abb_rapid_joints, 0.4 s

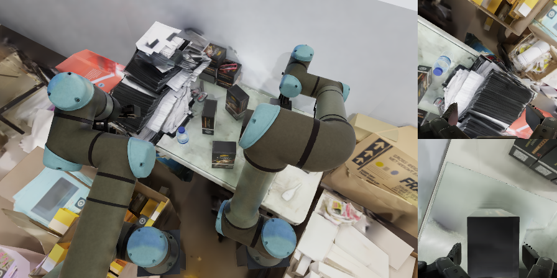R joints 63 -72 97 -116 -90 -103, 583 -359 142, 0 0 -100, -97 24 0, 80. L joints 74 -126 113 -103 -82 -14, 370 279 409, 46 2 -89, -1 100 2, 87. Camera -103 23 1041, 50 -3 -86, -6 -100 0
T_ROB_R: MoveAbsJ [62.6,-72.2,97.0,-115.6,-89.8,-102.6], vmax, fine, tool0;
T_ROB_R: g_MoveTo 79.8;
T_ROB_L: MoveAbsJ [73.5,-126.4,112.7,-102.8,-82.0,-14.0], vmax, fine, tool0;
T_ROB_L: g_MoveTo 87.3;

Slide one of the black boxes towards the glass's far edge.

T_ROB_R: MoveAbsJ [62.6,-71.8,97.4,-116.4,-89.8,-102.7], vmax, fine, tool0;
T_ROB_R: g_MoveTo 80.2;
